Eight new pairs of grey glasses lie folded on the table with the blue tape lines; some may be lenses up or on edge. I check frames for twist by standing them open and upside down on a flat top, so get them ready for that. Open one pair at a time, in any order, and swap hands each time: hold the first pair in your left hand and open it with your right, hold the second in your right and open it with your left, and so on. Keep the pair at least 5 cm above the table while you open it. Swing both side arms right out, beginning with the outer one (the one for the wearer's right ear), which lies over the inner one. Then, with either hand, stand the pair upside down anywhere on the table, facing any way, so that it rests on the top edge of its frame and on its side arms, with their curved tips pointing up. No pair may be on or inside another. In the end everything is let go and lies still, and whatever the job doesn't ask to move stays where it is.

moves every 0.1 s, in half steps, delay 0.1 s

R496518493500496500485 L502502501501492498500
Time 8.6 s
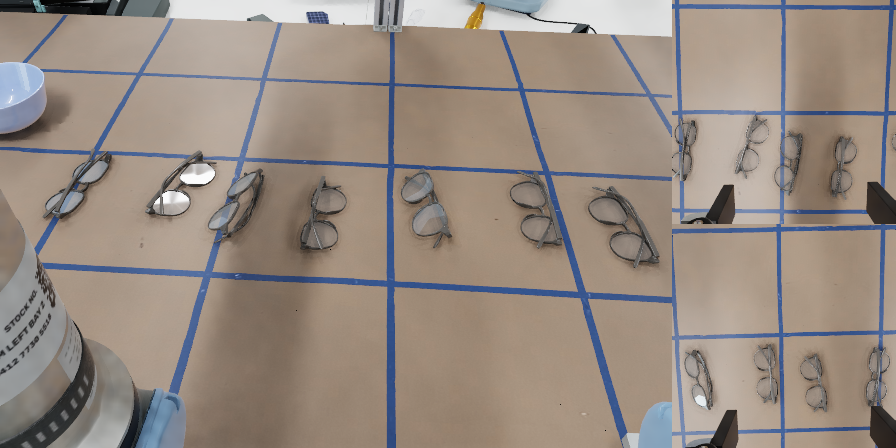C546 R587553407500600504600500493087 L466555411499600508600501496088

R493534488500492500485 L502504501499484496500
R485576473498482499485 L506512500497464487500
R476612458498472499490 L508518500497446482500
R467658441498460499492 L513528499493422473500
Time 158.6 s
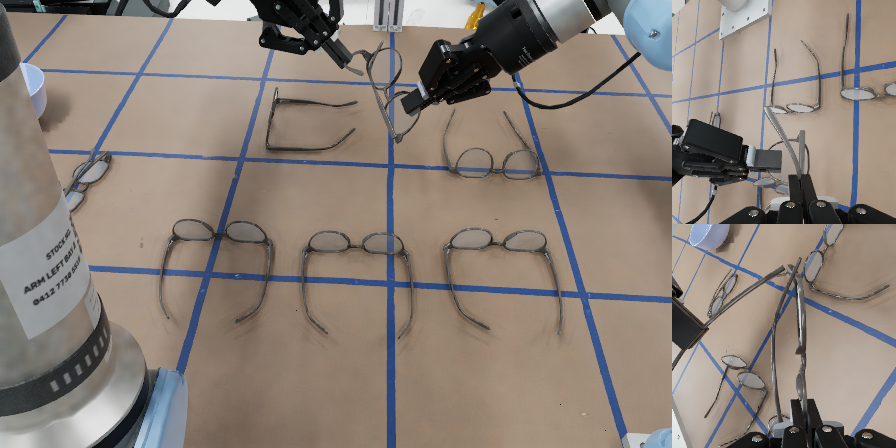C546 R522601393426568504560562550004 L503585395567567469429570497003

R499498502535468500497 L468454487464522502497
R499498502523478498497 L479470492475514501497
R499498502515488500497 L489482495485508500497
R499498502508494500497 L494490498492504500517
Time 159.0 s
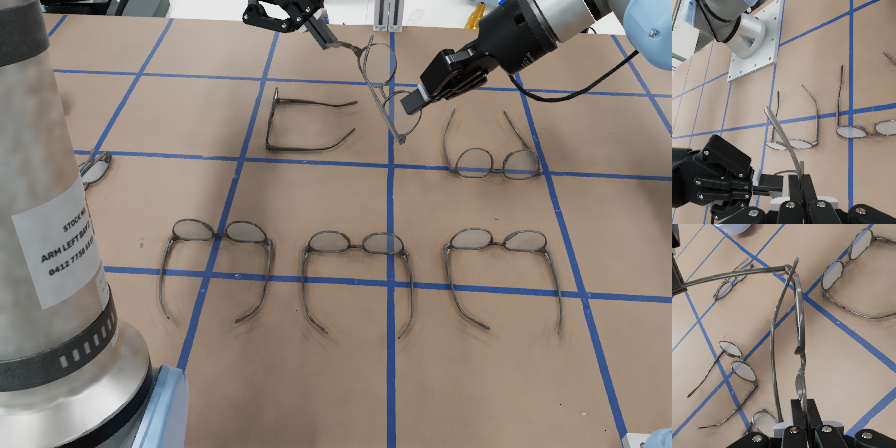C546 R522601393426568504552553567004 L498579393563562452427568493003

L498496499496502501517
R500498500498504499497 L494494513500500500517
R500500500490508499497 L489492524502500501517
R500500500475522501497 L478496550506498500510
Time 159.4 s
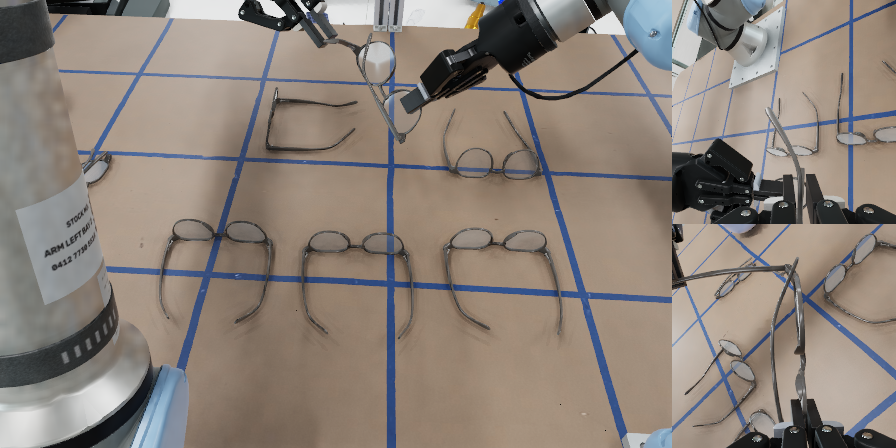C546 R522601394426567504551552569004 L498578394562561450427568492015

R500500500462534502497 L465498571509498498500
R500498500447548504497 L462520585514496496500
R499498502437558503497 L460538591516496494500
R499498502426568504497 L483564574521492493500
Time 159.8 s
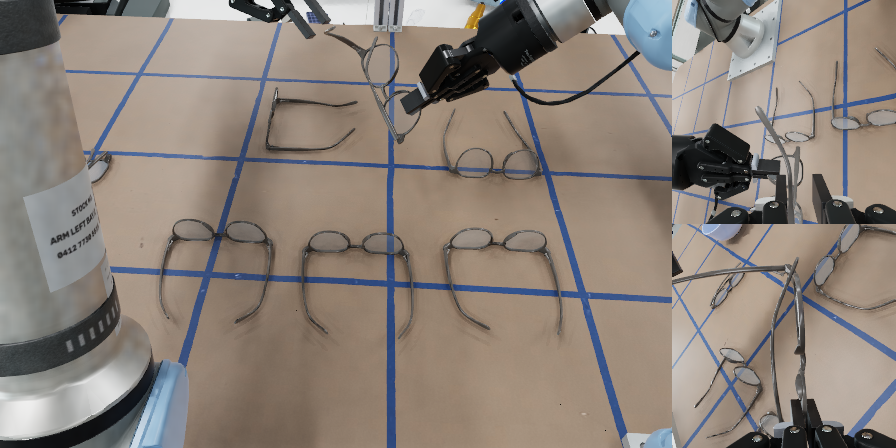C546 R522601393426568504558561554004 L494578401563562453428569494020

R499498502420574504497 L508582554525490492500
R499498502418576504497 L546590521526488491500
R500498500418576504497 L579592493526488491500
R500500500424570504497 L605580475517492490500
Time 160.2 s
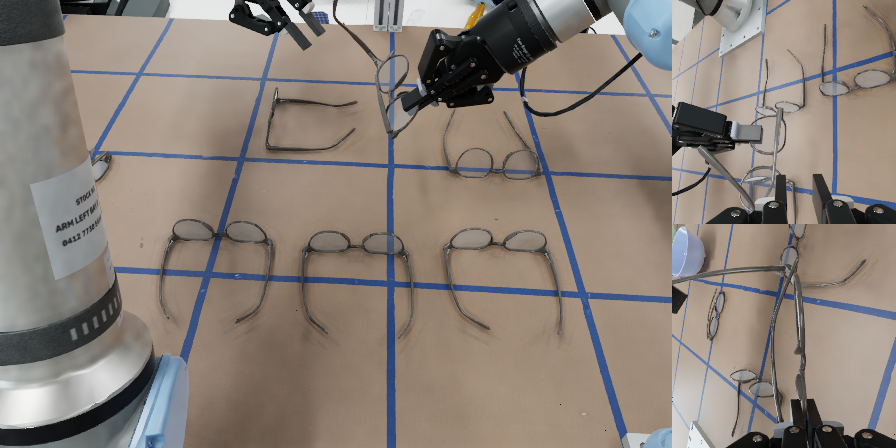C546 R522601394426567503567573513004 L494587408566564461430571498020

R500500500429566503497 L620572465511498491500
R500500500443552503497 L610558471502502492500
R500498500456542502497 L598546478495506495500
R500498500470528502497 L568534486495506496500
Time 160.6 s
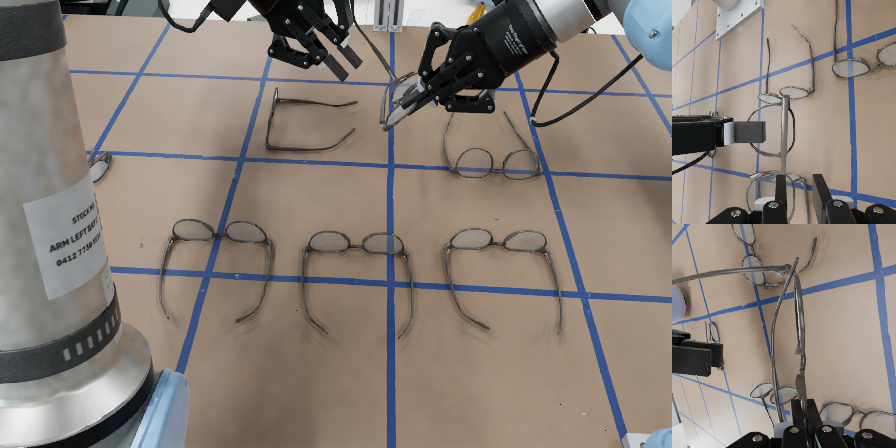C546 R522601394426568504564572473004 L507596405569564466433574502020

R500498500483516501497 L544522492494504498500
R500498500491510502497 L524512496
R500498500496504501497 L513506499
L506504500
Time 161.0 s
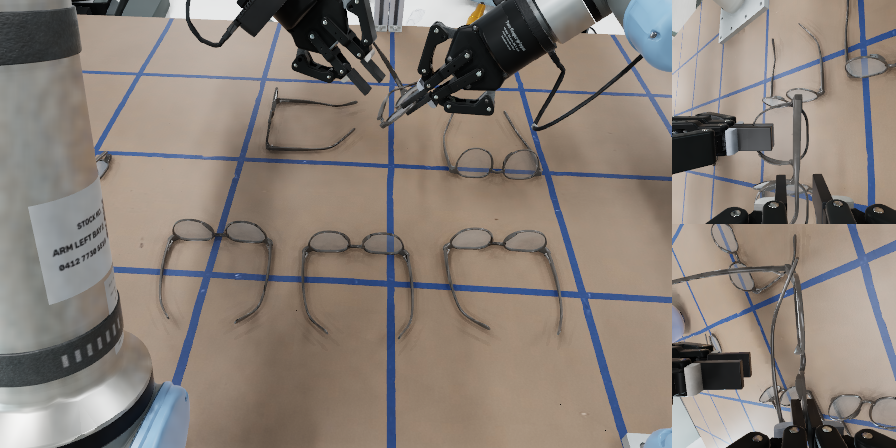C546 R522601394426568504561569461004 L513599403569562463433575501020

L504502501
hold
hold
hold
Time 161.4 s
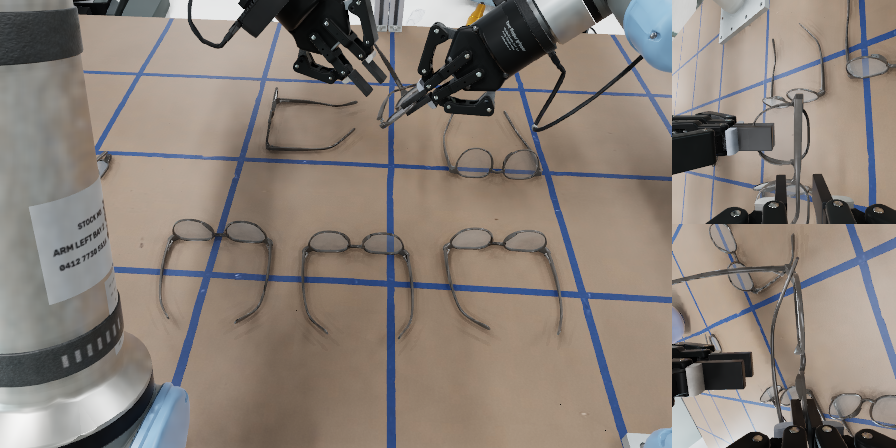C546 R522601394426567503561569460004 L514599403569562463433575501020

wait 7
L510508494
L520516489502502501500
L525522486
L528526483504504501500
L523520486502502501480
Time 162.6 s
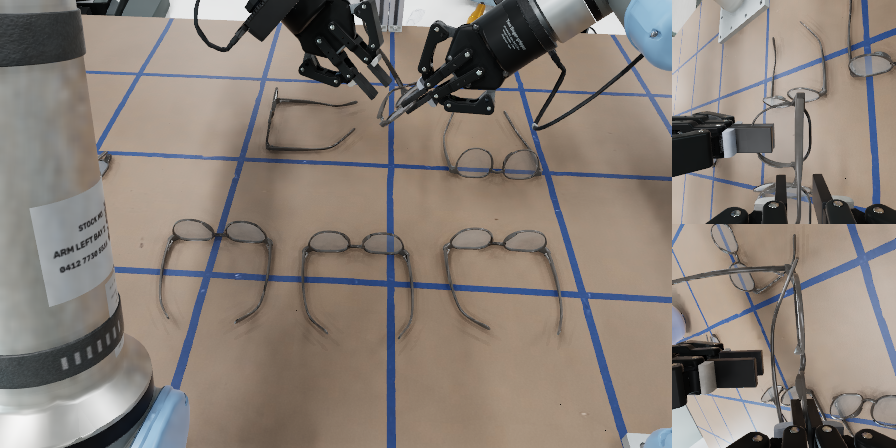C546 R522601394426567504561569460004 L516601403569562463433575502020

L515514490502502501480
L510510493500500500480
L505506495
R500500500496504499497 L501500498504496499490
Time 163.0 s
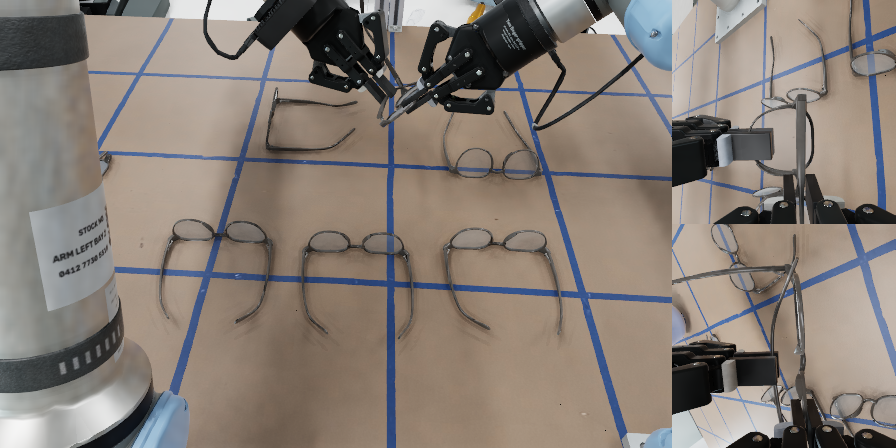C546 R522601394426567504561569460004 L518603401568563463433574503007

R500500500494506500497 L498496499509494498500
R500500500485514502497 L491486504521486498500
R498500499477522502497 L486478506530478496500
R498500499468530502497 L479470509543470495497
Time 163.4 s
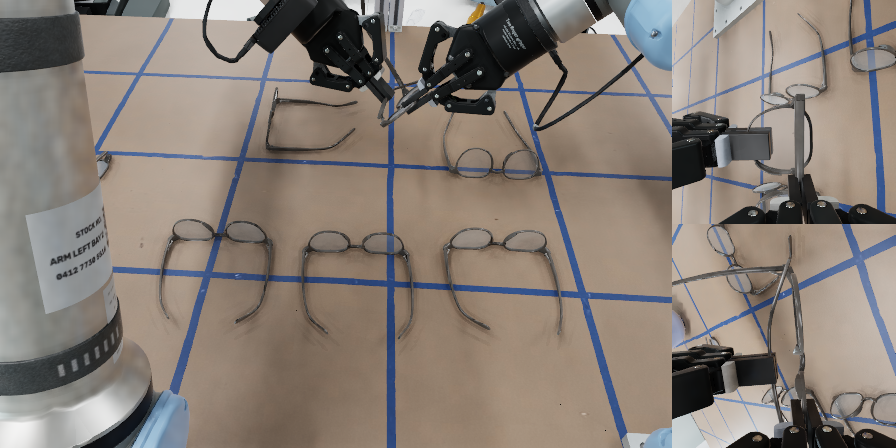C546 R522601394426568504560567456004 L518603402570564467433575504003

R498500499460536501497 L474464509552462494497
R498500499454542502497 L471458508558456492497
R498498499449546502497 L467456507565452489497
R498498499449548504497 L466456503565450489497
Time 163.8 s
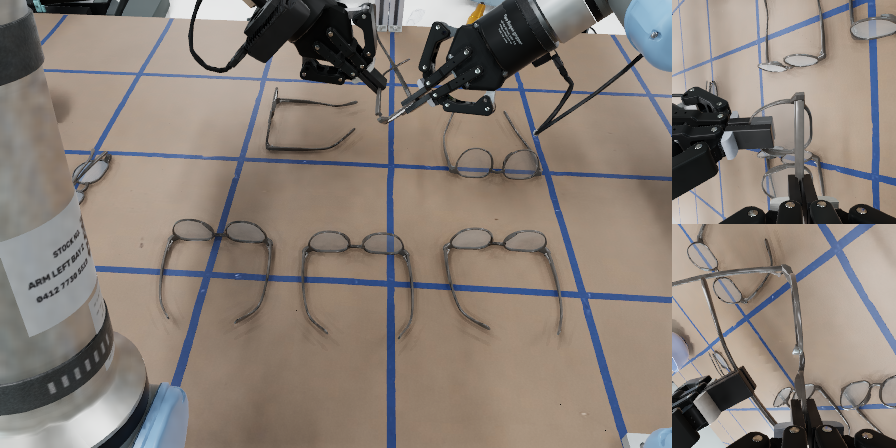C546 R523601394427568504552559439004 L515599403574567491434575509003

R498498499449548504497 L466456501566450487497
R498498499453544503497 L470460496561452488497
R498498499456540502497 L473466494555456489497
R498498499464532502497 L479472492544464490497
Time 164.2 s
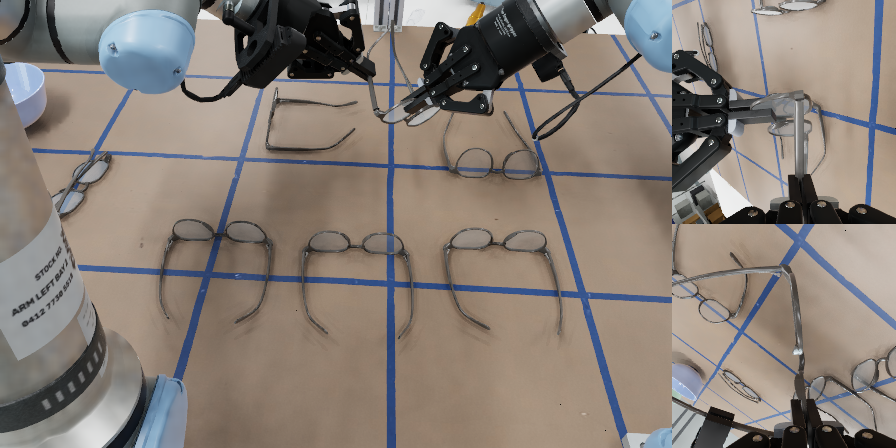C546 R523601394427568504537545419004 L511594404575561525435574516003

R498498499472526503497 L486480492535472493497
R498498499483516501497 L491486493523482494497
R500498500489510501497 L495492495513490497497
R500498500494506500497 L498496493507494498516
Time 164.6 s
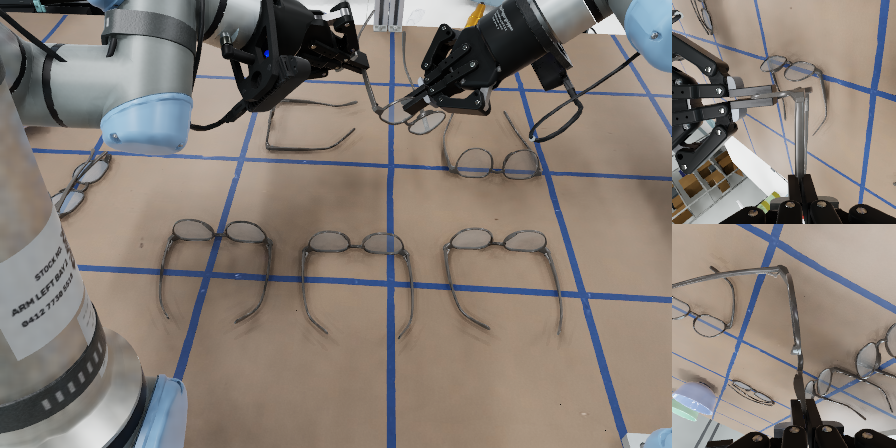C546 R522601394426568504527534410004 L509592404573553544435573519004

L500498494502498499516
L493494490502500499516
L483488485500500500516
L467476478500500500510
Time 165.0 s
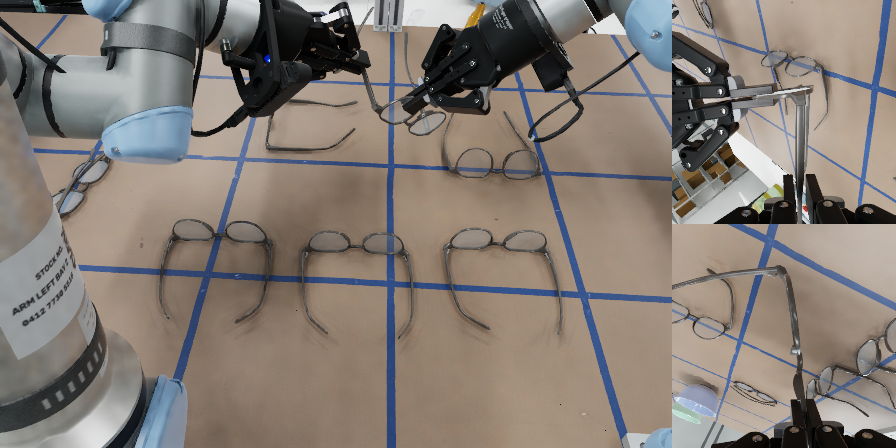C546 R522601394426568504525532409004 L509591403572552546435573520015

L454468471
L452466470
L454468471
L467476478
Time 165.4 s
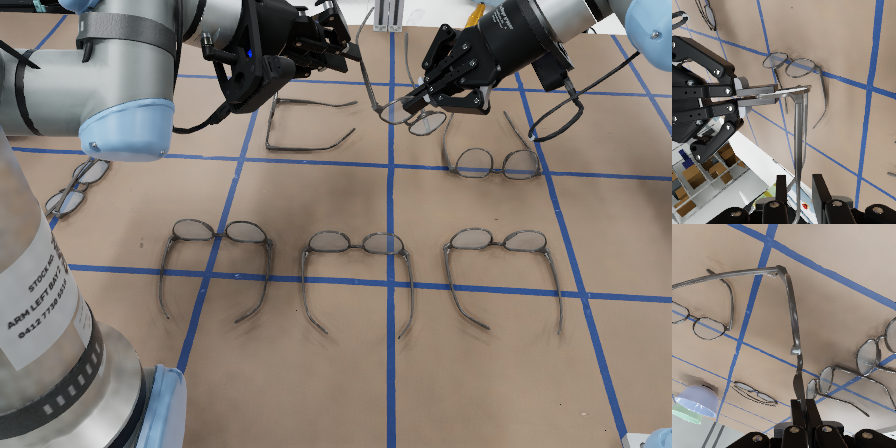C546 R522601394426568504525532409004 L504588401572552546435573520020

L477486485
L486492490
L493496496
L495498496
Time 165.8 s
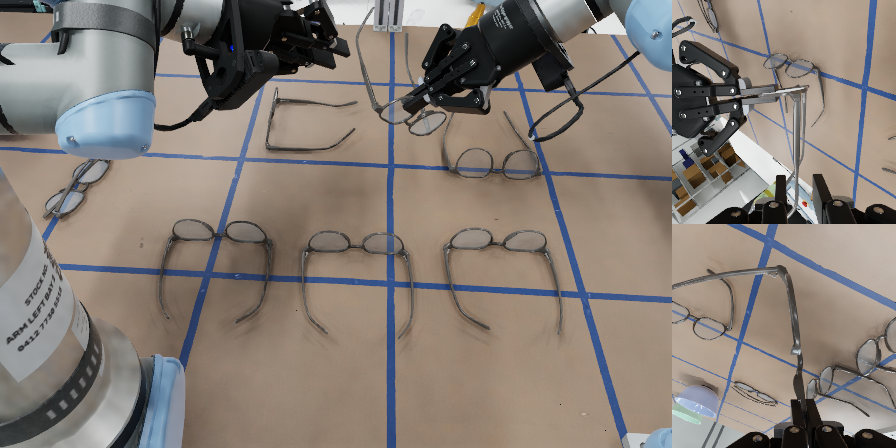C546 R522601394426568504525532409004 L501586399572552546435573520020

hold
hold
hold
hold
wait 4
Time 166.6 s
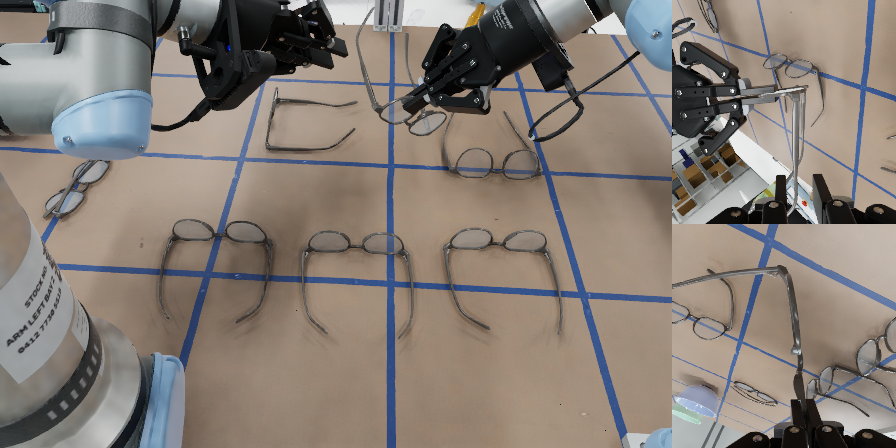C546 R522601394426568504525532409004 L501585398572552546435573520020

hold
R518504503497502495497 L487500509491504502500
R536508506494504490497 L474500518481508503500
R582518513486508477497 L450498536462514504500
R575516513485508479497 L450494536462514504500
R609522518480512469497 L433492546449520504500
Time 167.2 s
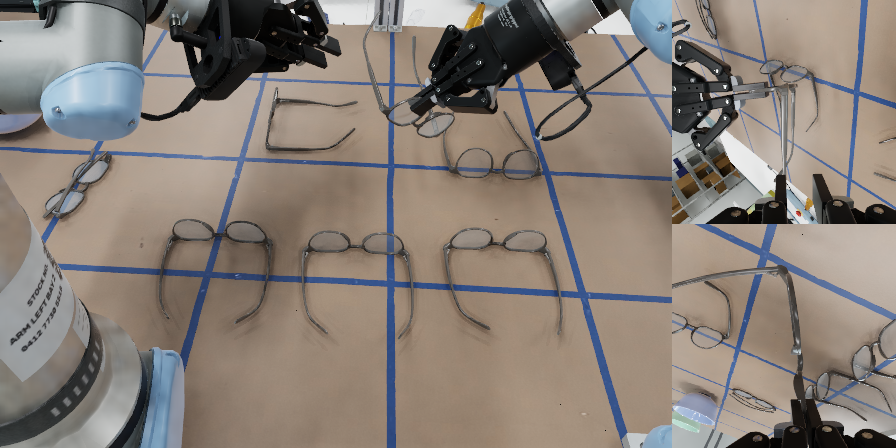C546 R526602394429571503525529407004 L498586400573556539435574516020

R585518514484510477497 L445492534458516503500
R628526519477516464497 L430490543447520504500
R668534524472524453497 L418490550439524504500
R713544533465530440497 L421492546441524504500
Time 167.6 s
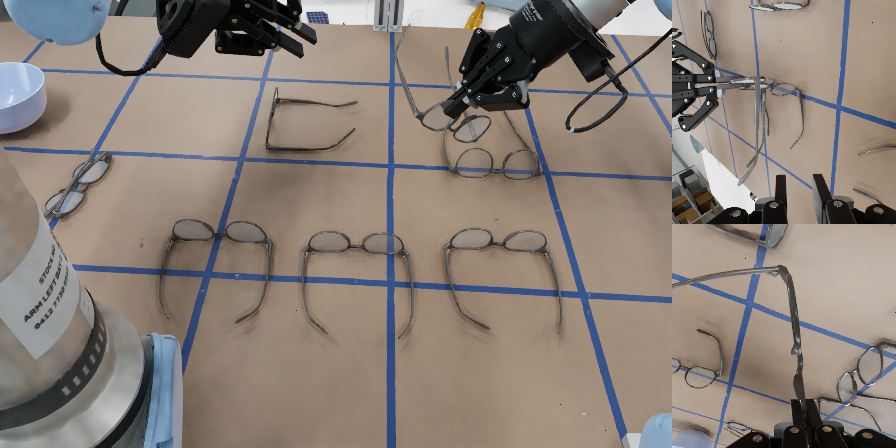C546 R539605396438579500523518404004 L490585405574563522434575506020

R747550536462536429497 L428492540447522504500
R761554538461540425497 L451492526464514502500
R768554538463542423497 L468494516477510502500
R748562534471540427497 L483496510487504501500
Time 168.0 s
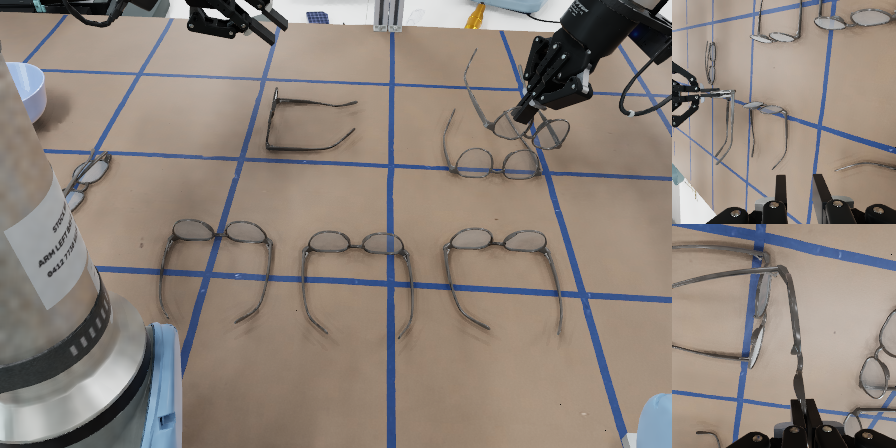C546 R566611401462592494512499401004 L482585410574567501433574495020

R728572531475538433497 L492498506494502500500
R680586524482530447497 L495500503
R640596521487524459497
R590600513491516473497
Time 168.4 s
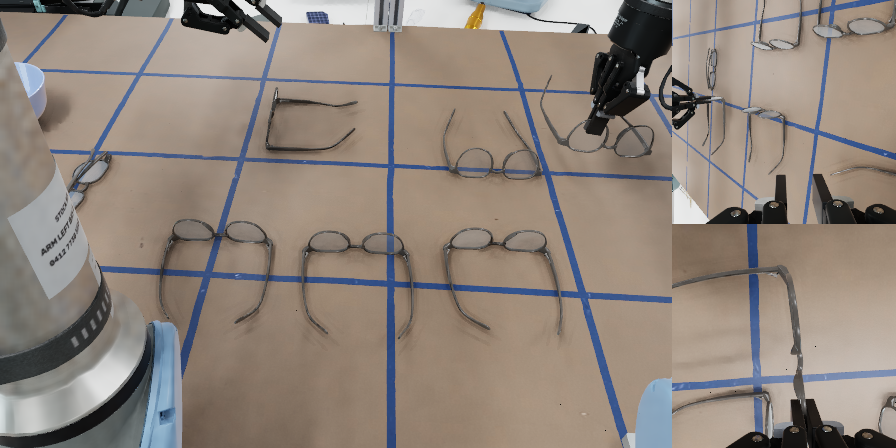C546 R593619405487598488494487401004 L480584411574567497433574493020

R554602509496510484497
R529586502498504491497
R515572500
R507548498
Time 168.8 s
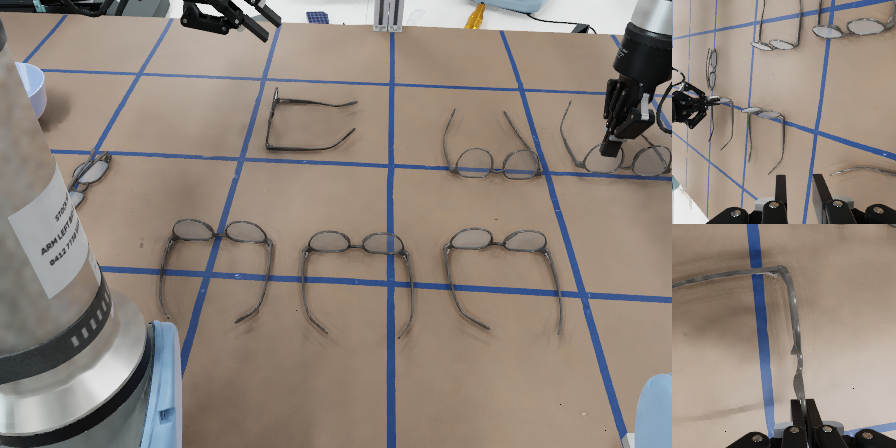C546 R601630406495599486488485402004 L480584411574567497433574493020

R505530497
R503518497498500499519
R503512497498500499519
R502508499498500499519
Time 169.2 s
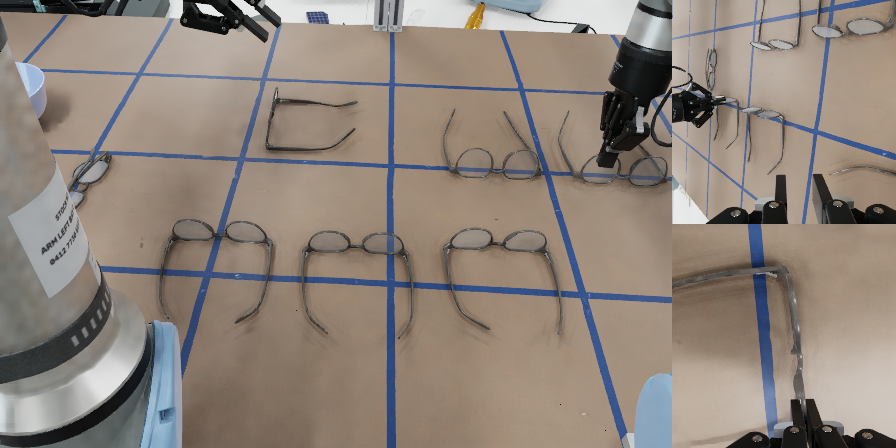C546 R602634406496599486488485402004 L480584411574567497433574493020

R501506498498502499519
R501504498500502500512
hold
hold
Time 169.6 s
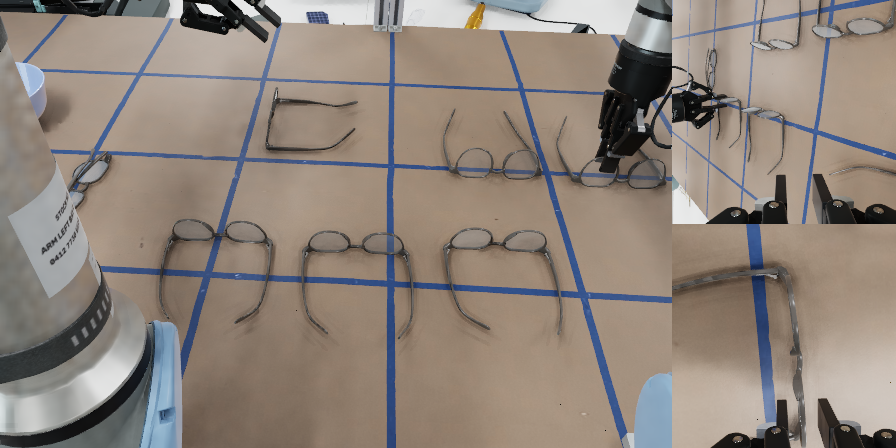C546 R602635406496599485488485402023 L480584411574567497433574493020

hold
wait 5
R501484502
R503468505
R504442509
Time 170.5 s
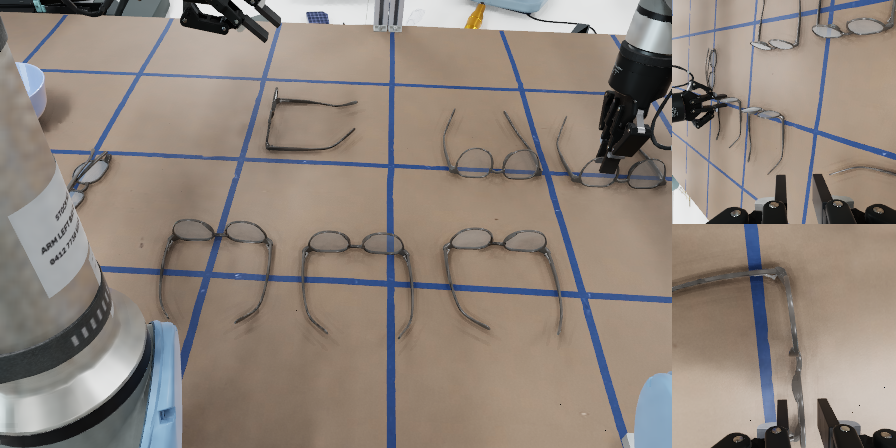C546 R602635406496599486487485402022 L480584411574567497433574493020

R506418514
R530418504501518496500
R552424494504536495500
R589452471507566490500
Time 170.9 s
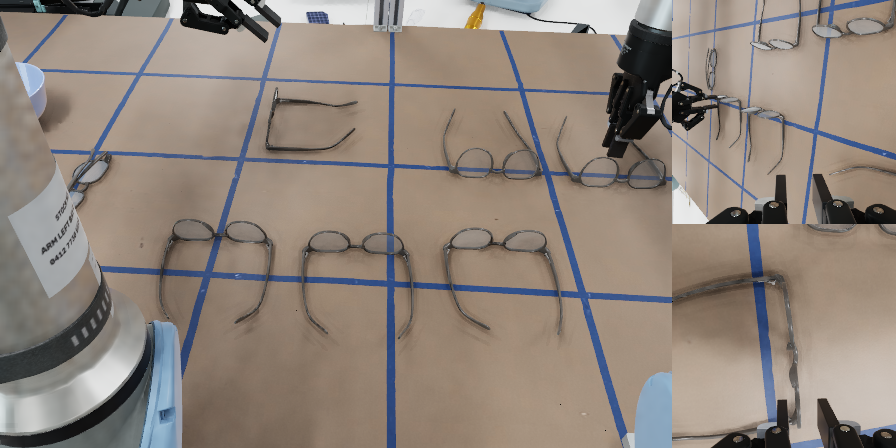C546 R603627407496599486485485402022 L480584411574567497433574493020

R621478453510590486500
R647502435511612484540
R664516426513626483540
R664522426515626485540
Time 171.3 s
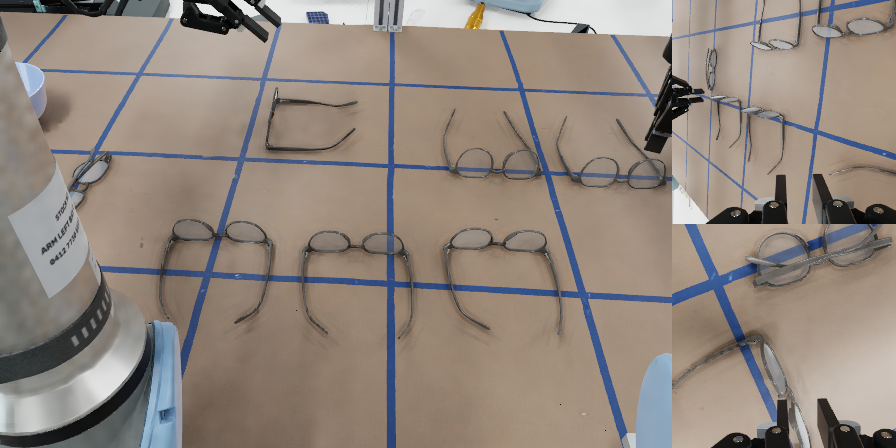C546 R616623402497600491453490412022 L480584411574567497433574493020

R658524426514622487540
R624520442513598491540
R596516454510574494526
R560510471507548498511
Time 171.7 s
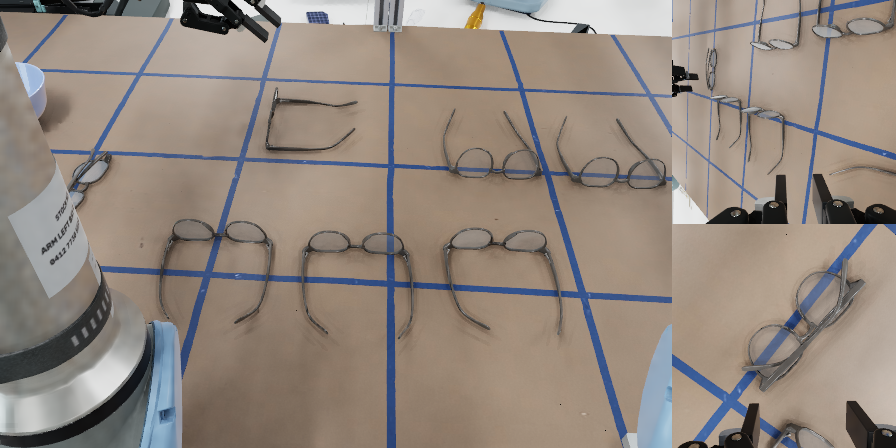C546 R635626394499600497416498446061 L480584411574567497433574493020

R534506483504528499510
R517504492502514501506
R507502496500506500500
R504502499
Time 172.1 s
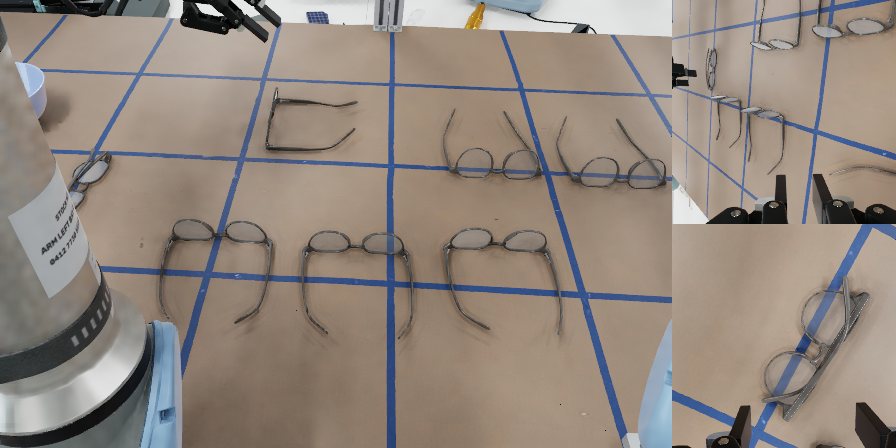C546 R640627391500600500409500459072 L480584411574567497433574493020

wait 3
R502510501
R504520501
R506542502
R506562500
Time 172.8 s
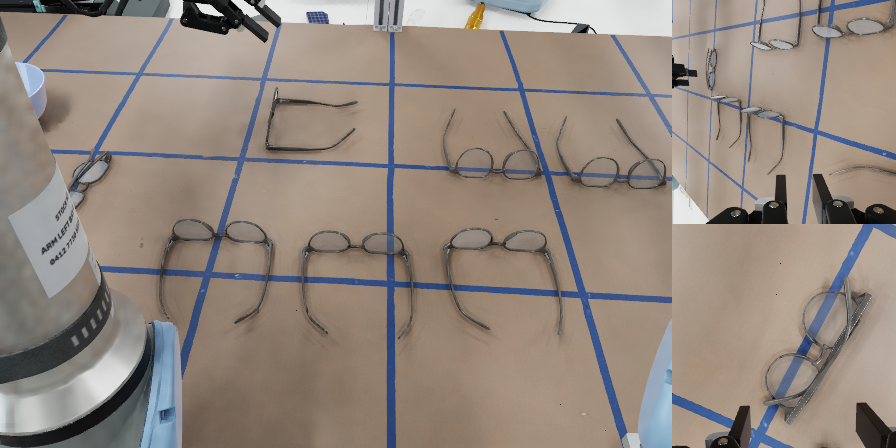C546 R641628391500600500408500460072 L480584411574567497433574493020

R504580499
R504592499500502500500
R502584499
R501574498
